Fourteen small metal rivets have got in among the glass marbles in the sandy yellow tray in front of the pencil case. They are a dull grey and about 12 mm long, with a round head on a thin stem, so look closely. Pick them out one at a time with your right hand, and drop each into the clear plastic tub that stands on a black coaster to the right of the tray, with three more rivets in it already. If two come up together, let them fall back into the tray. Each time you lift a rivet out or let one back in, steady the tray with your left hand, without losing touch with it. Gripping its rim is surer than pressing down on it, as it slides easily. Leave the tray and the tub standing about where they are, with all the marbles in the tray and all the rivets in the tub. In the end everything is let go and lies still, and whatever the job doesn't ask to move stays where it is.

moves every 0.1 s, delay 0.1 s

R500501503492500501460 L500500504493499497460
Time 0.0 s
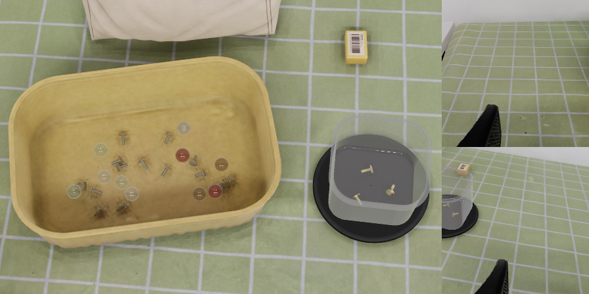C566 R576682285503537593599486502100 L424676287504519598600496497100

R500501507484500501460 L500500507486498494460
R498499512480500502460 L501498511483497491460
R498496515479500501460 L502496514482495488468
R491497518478497502464 L503498516483495486481
R485497521478495502481 L505499516483495484494
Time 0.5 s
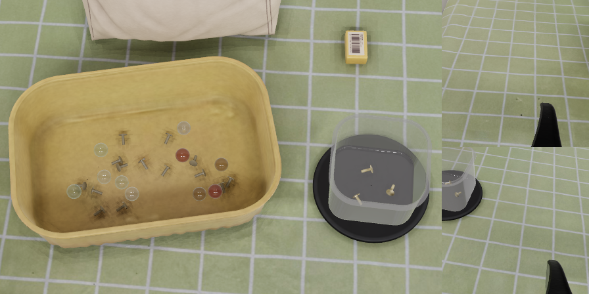C566 R575683288502558581599489505030 L425677290503538592599489501037

R473497520480491502495 L507501516484495483500
R465496519482488502500 L509502516485496482500
R472497512488491502500 L507501512490498487500
R471496511489492500500 L508501510492499489500
R466496512488492500500 L510503510492499488500
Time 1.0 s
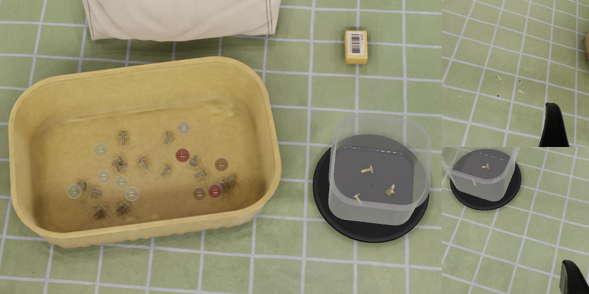C566 R565682296490576564598496520019 L427678295507556583595470512034

R464495513488492500500 L510503510492499487500
R464494514489493498500 L510503510492498487500
R462495515489493498500 L511503510492499487500
R461495515489495497500 L511503510492498487500
R474497511493497498500 L508501508494499491500
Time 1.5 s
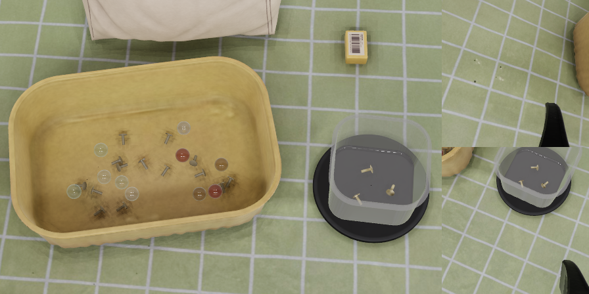C566 R551680301484585551595500531019 L430680298514563576589459518034

R474496510494498497500 L508501508495499491500
R470495512494498497500 L509502509494498489500
R463494515493498497500 L510503510493498487500
R474496511495499497500 L508501508495499490500
R474496511496500497500 L508501508495499490500
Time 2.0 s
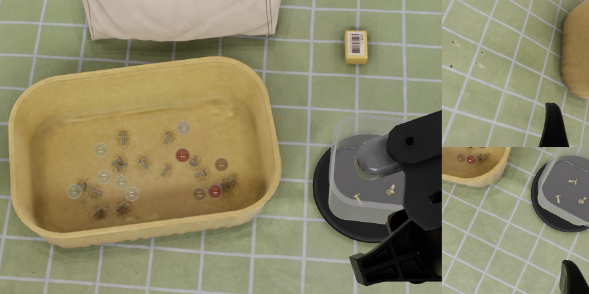C566 R536679307484590540593501536019 L434682301522568570581447525034

R471495512496500497500 L509502508494498489500
R464494515496500497500 L511504510493498487500
R474495511497500497500 L508502508495499490500
R474496511498502497500 L509502508495499490500
R471495512498502497500 L510502509495498489500
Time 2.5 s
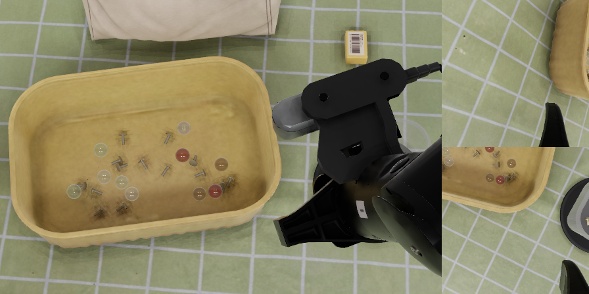C566 R523677312485593535593501536019 L437684304530570565573439532034

R465494515498503497500 L511503510494498487500
R475495511498502498500 L508502508495499490500
R475495511499503498500 L508501508496499490500
R473495512499504498500 L510502508495499489500
R471494513500504499500 L510502509495498489500
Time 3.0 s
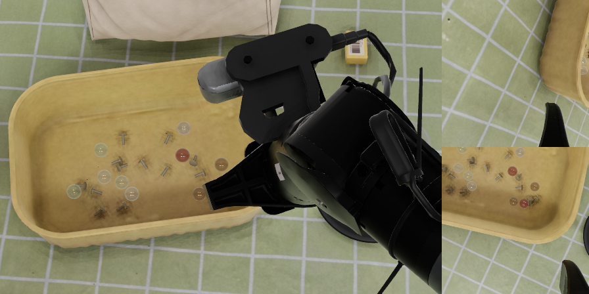C566 R510676318488594533594500534019 L440686306537571560563434540034

R475495510500503499500 L509502509496498490500
R481496509500503499500 L509501508496499491500
R485496507500503499500 L509501507497499491500
R488496506500503499500 L508500506497500492500
R490497505501503499500 L507500506498500493500
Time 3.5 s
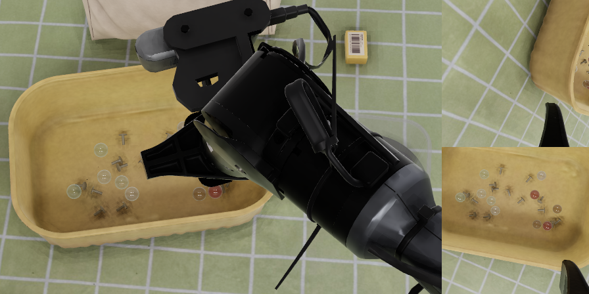C566 R500675322489594533595501530019 L443688309543570556554430547034

R492497505 L506499505498500494500
R493497504 L505499505498500495500
R494497504 L505499505499500495500
R494497504500502499500 L505499505499499494500
R495498504 L505499504499500495500
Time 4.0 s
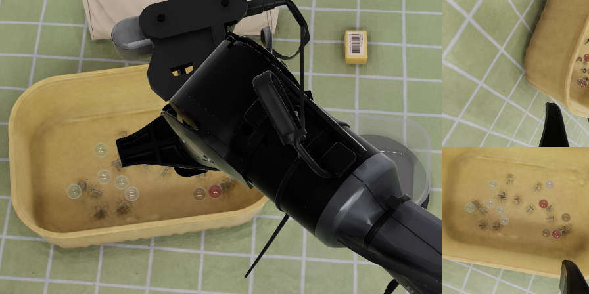C566 R496674324489594533596501528019 L444689310547570555549428550034

R498498503 L504499503499500496500
L503498502
L502498502
L502498502
L502497502
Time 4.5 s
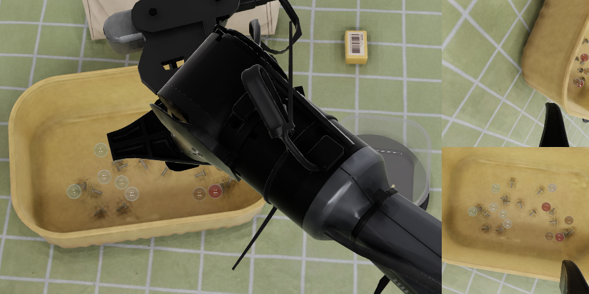C566 R495674324489594533596501527019 L445689310548569554547428551034

L502498502
L501498501
hold
hold
hold
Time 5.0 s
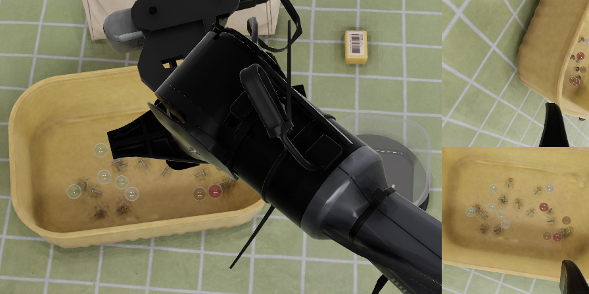C566 R495673325490594533596500527019 L445688311549568554546427551034

hold
R492511506 L504506503502506499500
R483522513499500499500 L507512507503512497500
R482524514 L508512507504514496500
R480526516 L509511507505514496500
R478526518499500500500 L510511507505515495500
